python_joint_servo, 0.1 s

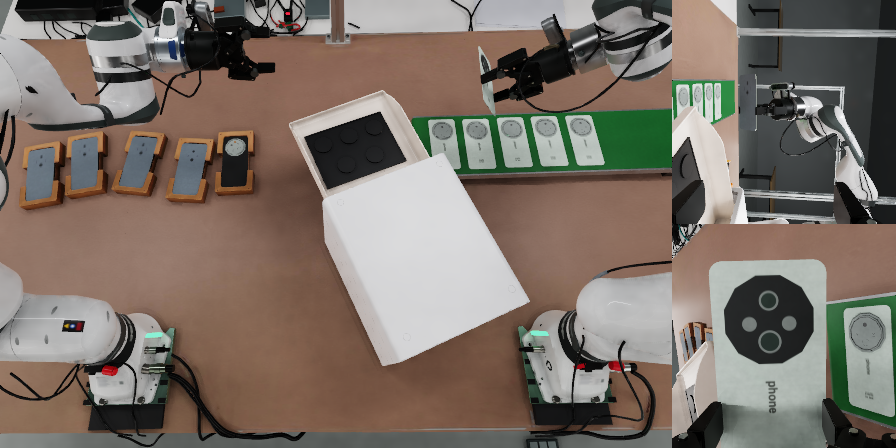R joints -16 6 16 -123 58 116 -30, 547 -346 269, 4 78 -62, -6 -62 -78, 73. L joints -2 11 -13 -118 -95 106 39, 551 142 396, 3 -100 -5, 2 -5 100, 89. Camera -76 3 1047, 35 2 -94, -1 -100 -2
right.servo_j([-0.285, 0.106, 0.281, -2.150, 1.007, 2.018, -0.516])
right.gripper.move(0.073)
left.servo_j([-0.042, 0.198, -0.224, -2.061, -1.664, 1.841, 0.677])
left.gripper.move(0.089)

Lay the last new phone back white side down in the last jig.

right.servo_j([-0.222, 0.095, 0.345, -2.150, 1.184, 2.017, -0.508])
right.gripper.move(0.063)
left.servo_j([-0.046, 0.237, -0.247, -2.026, -1.703, 1.831, 0.713])
